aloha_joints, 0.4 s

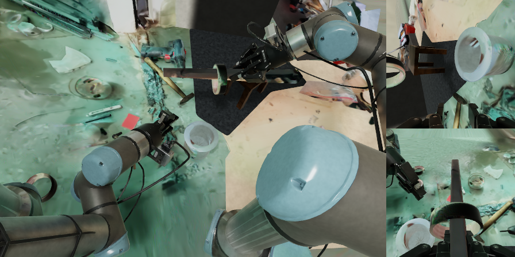R joints 65 -86 98 -79 -50 56, 509 -211 280, 0 71 -71, 100 0 0, 23. L joints 22 -86 150 -208 -65 -106, 398 -25 171, 66 -51 -54, -42 35 -84, 38. Camera 11 5 866, 46 -12 -88, -5 -99 11
[0.382, -1.493, 2.620, -3.628, -1.128, -1.858, 0.44, 1.130, -1.502, 1.718, -1.374, -0.880, 0.979, 0.26]

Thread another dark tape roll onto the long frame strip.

[0.349, -1.883, 2.604, -2.742, -1.137, -2.096, 0.43, 1.130, -1.502, 1.718, -1.374, -0.880, 0.979, 0.01]
